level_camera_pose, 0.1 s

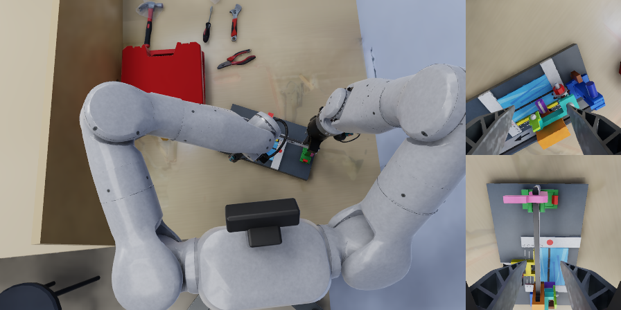R 230 882 332, -20 98 7, -33 0 -94, 33. L 51 886 310, -2 97 23, -69 -18 70, 53. Camera 1057, 0 95 30, 100 0 0
R557721333480598507467500406033 L513721328498597523431482570053

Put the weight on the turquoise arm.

R557721333480598507467500406034 L504723327499597526442478579054
